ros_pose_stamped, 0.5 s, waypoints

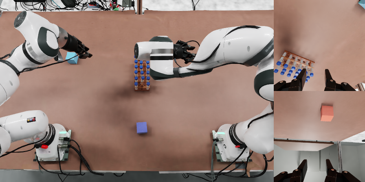R 415 -284 285, 26 -88 -40, 96 29 -1, 42. L 413 290 286, 21 -39 -90, 88 48 -1, 41. Camera -91 18 1045, 35 1 -94, 0 -100 -1
right_pose: {position: {x: 0.4145, y: -0.2838, z: 0.2847}, orientation: {x: 0.497, y: 0.674, z: -0.331, w: 0.434}}
right_gripper: {position: 0.0423}
left_pose: {position: {x: 0.4135, y: 0.2904, z: 0.2856}, orientation: {x: 0.495, y: 0.839, z: -0.119, w: 0.193}}
left_gripper: {position: 0.0414}

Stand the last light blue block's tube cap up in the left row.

right_pose: {position: {x: 0.4151, y: -0.2839, z: 0.2843}, orientation: {x: 0.496, y: 0.676, z: -0.329, w: 0.434}}
right_gripper: {position: 0.0421}
left_pose: {position: {x: 0.4144, y: 0.2897, z: 0.2869}, orientation: {x: 0.495, y: 0.838, z: -0.116, w: 0.197}}
left_gripper: {position: 0.0415}
